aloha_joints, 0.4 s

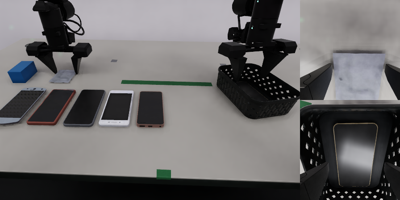R joints 9 127 85 -58 0 -2, 354 -259 61, -14 -3 -99, 22 -98 0, 79. L joints -4 139 104 -52 1 -2, 454 306 13, -1 1 -100, -1 -100 -1, 72. Camera -100 10 302, 81 1 -59, 2 -100 1
[-0.066, 2.421, 1.817, -0.914, 0.024, -0.038, 0.90, 0.165, 2.210, 1.478, -1.013, 0.005, -0.032, 0.99]

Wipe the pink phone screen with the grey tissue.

[-0.066, 2.409, 1.819, -0.926, 0.024, -0.038, 0.73, 0.166, 2.241, 1.459, -0.965, 0.007, -0.035, 1.00]
